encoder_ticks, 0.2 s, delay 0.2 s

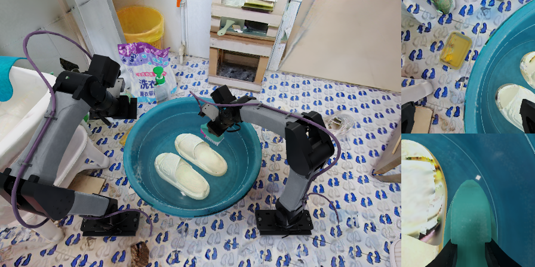R joints 34 102 75 -38 -7 -16, 341 -60 121, 28 33 -90, 77 -63 0, 18. L joints -15 76 90 -79 -8 -15, 278 258 298, 44 2 -90, 2 -100 -1, 90. Camera -193 2 855, 57 -2 -82, -1 -100 1
2432,3208,2897,1619,1969,1869,18,1875,2913,3075,1150,1962,1880,90

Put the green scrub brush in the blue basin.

2439,3241,2859,1690,1975,1875,0,1875,2913,3075,1150,1962,1880,90
